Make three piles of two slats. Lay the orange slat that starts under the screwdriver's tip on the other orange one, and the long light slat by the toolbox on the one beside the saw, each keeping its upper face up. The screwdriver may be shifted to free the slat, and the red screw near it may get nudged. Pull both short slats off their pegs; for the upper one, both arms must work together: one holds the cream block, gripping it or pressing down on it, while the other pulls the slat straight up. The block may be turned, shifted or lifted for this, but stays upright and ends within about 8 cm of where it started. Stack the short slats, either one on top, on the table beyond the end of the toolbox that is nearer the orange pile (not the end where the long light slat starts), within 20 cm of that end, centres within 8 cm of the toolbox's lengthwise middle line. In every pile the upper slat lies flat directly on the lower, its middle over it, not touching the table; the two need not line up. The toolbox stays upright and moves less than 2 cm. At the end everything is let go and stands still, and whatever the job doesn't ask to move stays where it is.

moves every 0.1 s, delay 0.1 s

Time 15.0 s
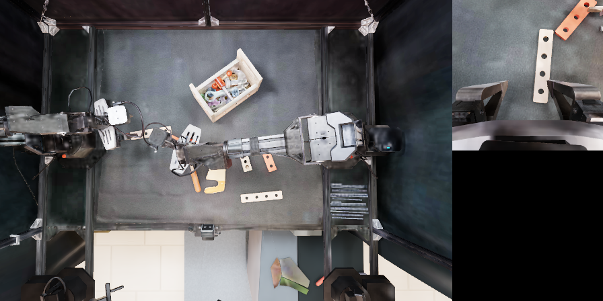C588 R460697263469594515462503407050 L421694280545588511475501597058

R494493505 L501497503499499503500
R495493505 L504495502
R495493505 L505495502
R494492505 L505495502
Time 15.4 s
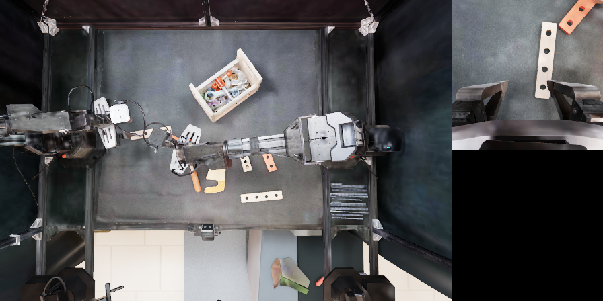C588 R460697263469594515462503407050 L419695281541591510475501597058

R494493505 L506495502
R495493505 L506495502
R495492505 L506494502
R495493505 L505495501
R495493505 L506494502
R495493505 L505495502
R494493505 L505494502
R494492505 L505495502
R495493505 L505495502
R495499506 L505495501
R495506507 L506494502
R495505507 L505495502
R497507507 L505495502
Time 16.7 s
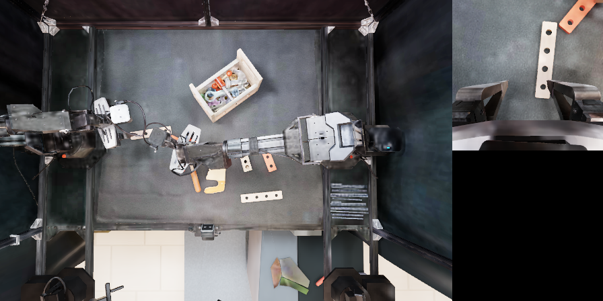C588 R459699263468594515463502407050 L419695281540591510475501597058

R497506507 L506494502
R497507506 L505495502
R498506506 L506494502
R498506506 L505495501
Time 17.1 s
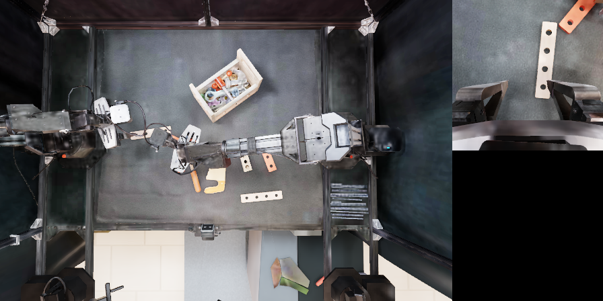C588 R459702263468594515463502407050 L419695281540591510475501597058

R498505506 L505495502
R498506506 L506494502
R497504506 L506494502
R498503506 L505495501
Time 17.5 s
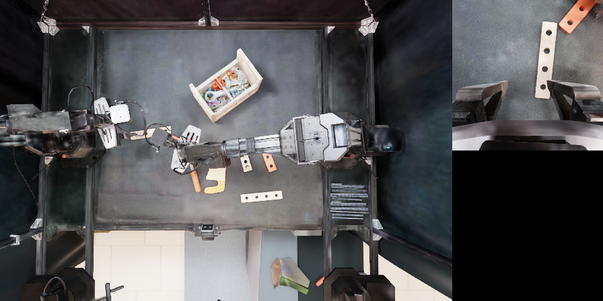C588 R459704263467593515463502407050 L419695281540591510475501597058

R500504506 L505495502
R500504506 L506494502
R500504506 L506494502
R501504506 L505495501
R501504505 L505495501
R501504506 L505495502
R500504505 L505495502
R500504506 L506494502
R500504506 L505495502
R500504506 L505495502
R501504506 L505495501
R500503506 L505495502
R501504505 L505495501
R501504506 L505495501
R501504506 L506494502
R500503506 L505495502
R500503506499501501464 L505495502
R501503506499501501464 L506494501
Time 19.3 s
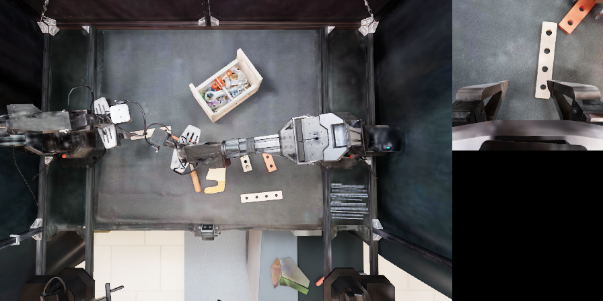C588 R458704264466593515463502407043 L419695281540591510475501597058

R501503504500501500477 L505495501
R502503501500501499486 L505495502
R502503502500501499486 L506494502
R502504502500501499486 L505495501
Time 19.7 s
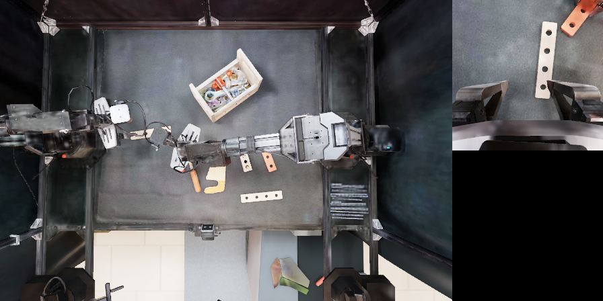C588 R458704264465593515463501407029 L419695281540591510475501597058

R502504502 L506494501
R502504501 L505495502
R504503505 L505495501
R506502509 L505495502
R507500511 L505495501
R509499514 L505495502
R508498515 L506494502
R507499515 L506494502
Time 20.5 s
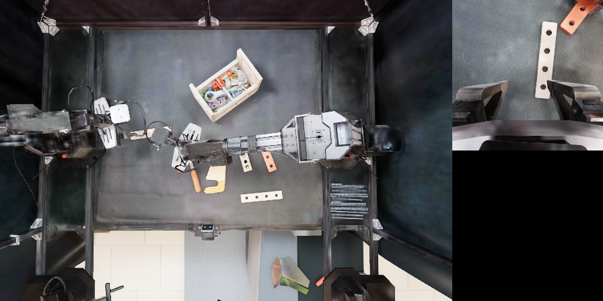C588 R459704265465592515464501407029 L419695281540591510475501597058

R508487510 L505495502
R509474504499503500490 L505495502
R515467495499507500490 L506494502
R518461485500510502490 L505495502
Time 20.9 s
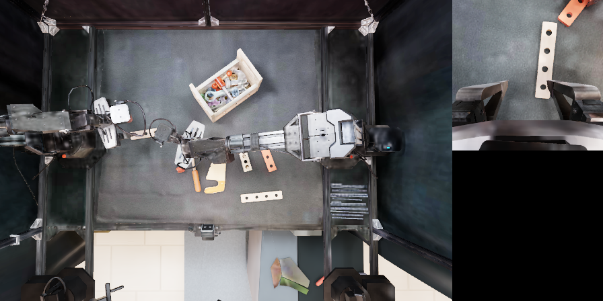C588 R463703267469594516461503408029 L419695281540591510475501597058

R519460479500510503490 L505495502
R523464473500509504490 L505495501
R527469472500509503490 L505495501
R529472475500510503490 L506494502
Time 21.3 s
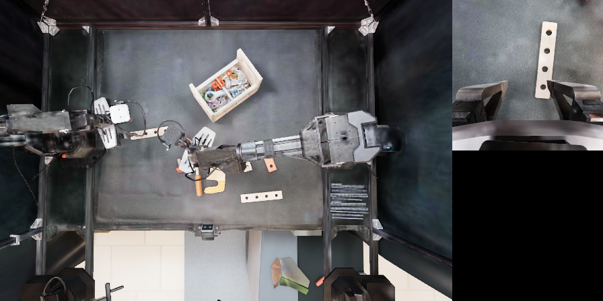C588 R472695262472594520448503414029 L419695281540591510475501597058

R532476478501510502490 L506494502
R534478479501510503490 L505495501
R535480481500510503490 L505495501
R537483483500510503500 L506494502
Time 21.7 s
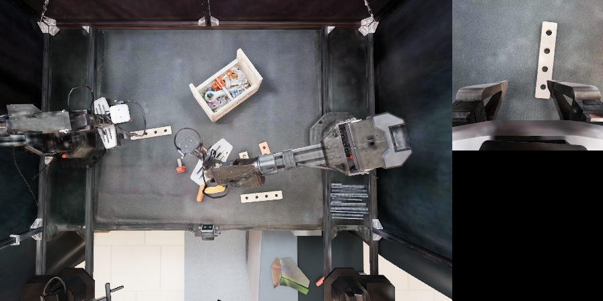C588 R484690255475594524437503423015 L419695281540591510475501597058

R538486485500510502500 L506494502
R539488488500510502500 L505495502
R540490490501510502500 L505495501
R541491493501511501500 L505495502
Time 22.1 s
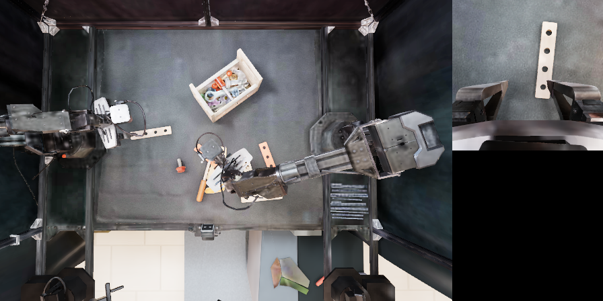C588 R498688250478594527426502432015 L419695281540591510475501597058

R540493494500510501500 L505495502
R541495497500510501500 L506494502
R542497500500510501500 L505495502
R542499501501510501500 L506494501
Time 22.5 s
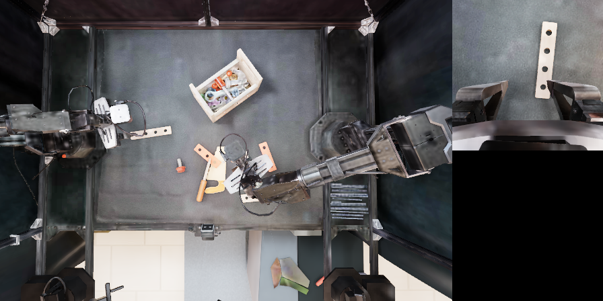C588 R513687249482594530418502444015 L419695281540591510475501597058

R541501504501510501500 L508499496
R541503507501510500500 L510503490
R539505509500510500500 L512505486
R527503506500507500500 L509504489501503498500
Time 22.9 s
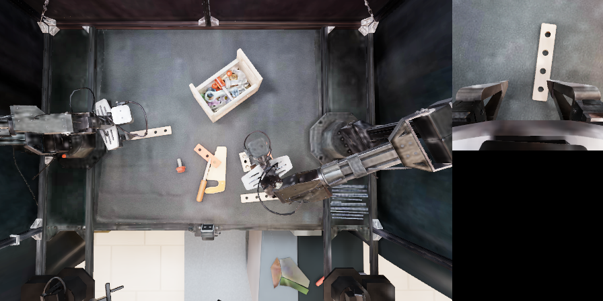C588 R527688251486593533411502455015 L421696279541591510473501596058

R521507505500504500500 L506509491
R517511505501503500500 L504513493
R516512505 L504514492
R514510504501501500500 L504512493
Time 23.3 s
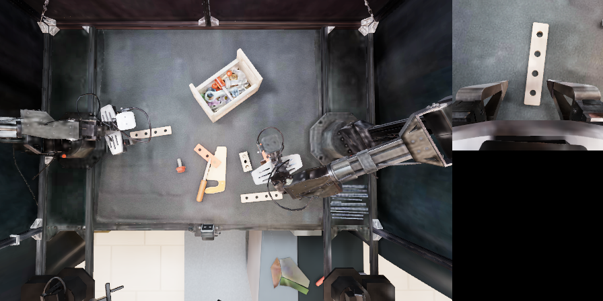C588 R535691253488593534408502462015 L423699276542590510474501597058

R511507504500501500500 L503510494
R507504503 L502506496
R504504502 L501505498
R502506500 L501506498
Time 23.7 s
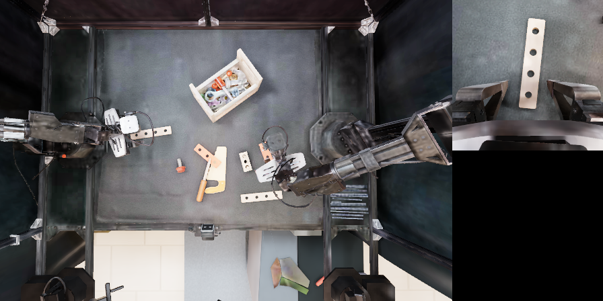C588 R538694254488593534407502463015 L424703275542590510475501597058

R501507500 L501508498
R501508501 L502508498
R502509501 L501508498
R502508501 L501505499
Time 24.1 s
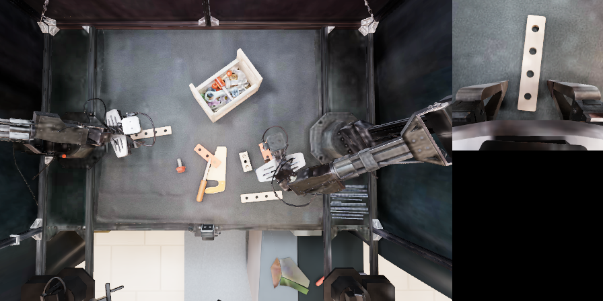C588 R538695254488594533407501463015 L424705274543590510475501597058

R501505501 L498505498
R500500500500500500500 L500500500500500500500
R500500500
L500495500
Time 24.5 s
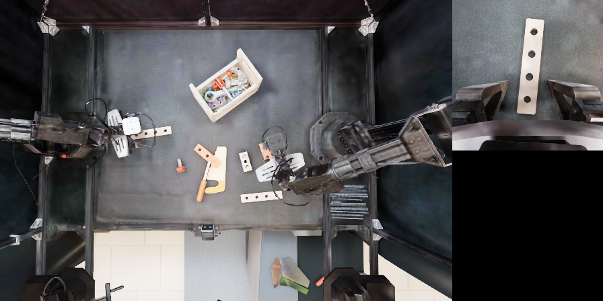C588 R538696254488594533407501463015 L425705274544589510476500597058

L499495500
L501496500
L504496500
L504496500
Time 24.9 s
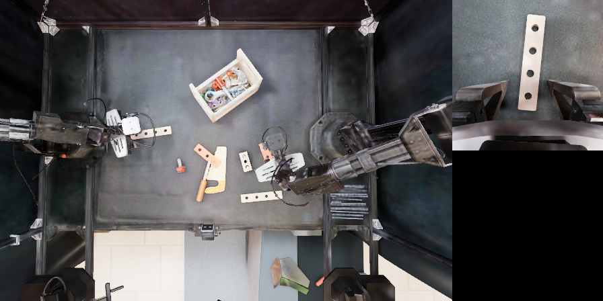C588 R538696254487594533407501463015 L424705274542590510475500597058

L504496500
R493488502500498500500 L504496500
R485476502500496500500 L505495500
R470474502500493501500 L504496500
R461479503500491502500 L504496500
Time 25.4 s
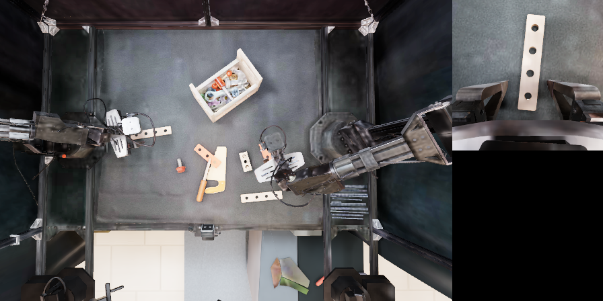C588 R536692254487594533409502459015 L424705274542590510475500597058

R456484504501490501500 L505495500
R467490503501493501500 L505495500
R466493503501493501519 L504496500
R461494502500491501519 L505495500
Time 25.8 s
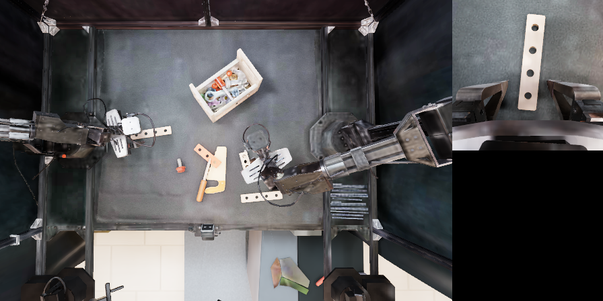C588 R524687255483593532413501450018 L424705274542590510475500597058

R453494503500489502512 L504496500
R464495503500492502500 L504496500
R464496503500492502516 L505495500
R459497502500491502515 L504496500
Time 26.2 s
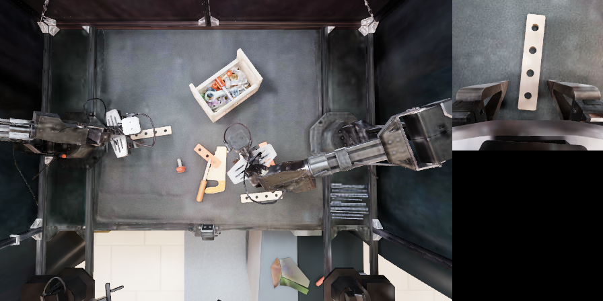C588 R512686256479593530420501440036 L424705274542590510475500597058

R453497503500489502509 L504496500
R463497503500492502500 L505495500
R464499503500492502500 L505495500
R459500501500491503500 L505496500
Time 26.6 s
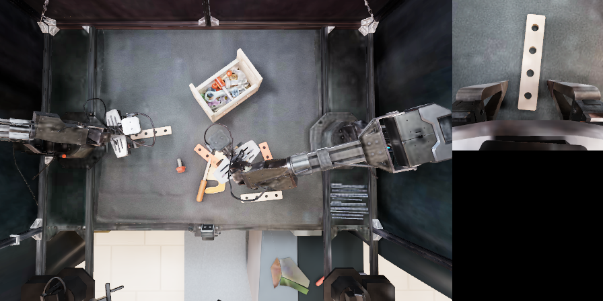C588 R500687257476593528427502432048 L424705274542590510475500597058

R454500503500490503500 L505495500
R463499502500493503500 L505496500
R469502502499495503500 L504496500
R472504501499495502500 L504496500
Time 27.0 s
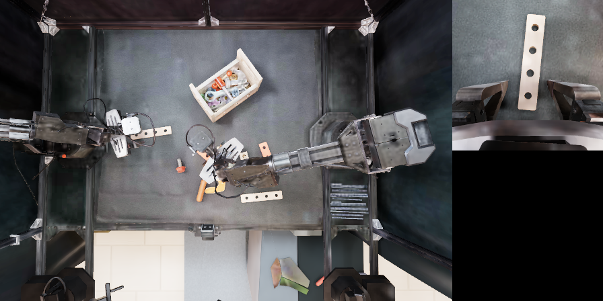C588 R488688257473593526434502425048 L424705274542590510475500597058

R474505501500495502500 L505495500
R478504501500496503500 L505496500
R480502501500497503500 L504496500
R482499501500498503500 L504496500
